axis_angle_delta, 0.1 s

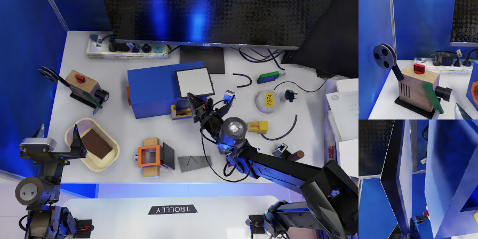R 349 -60 169, 83 55 -10, -11 -1 -99, 5. L 254 306 172, 100 -2 -1, -2 -100 0, 88. Camera 7 -2 856, 37 -3 -93, -2 -100 3

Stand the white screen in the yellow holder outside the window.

right position: -1.1 -0.7 1.8; rotation: -0.13 0.99 0.04 11.7; gripper: 0.0
left position: 0.0 0.0 0.0
